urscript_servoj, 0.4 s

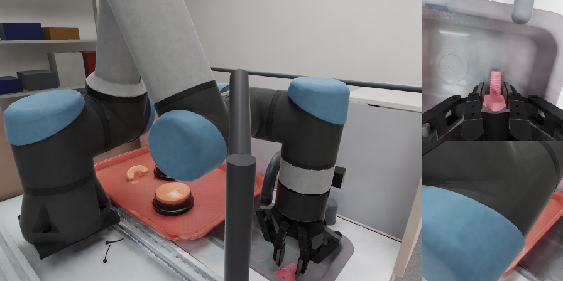R joints -255 -73 137 -152 -89 -86, 237 -334 45, 2 4 -100, 19 -98 -4, 28. Camera -123 -502 404, 66 66 -36, 71 -71 0
servoj([-4.4448, -1.2712, 2.3983, -2.6594, -1.5455, -1.4942])
rq_move(172)

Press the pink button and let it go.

servoj([-4.4863, -1.6138, 2.4706, -2.3609, -1.5293, -1.4588])
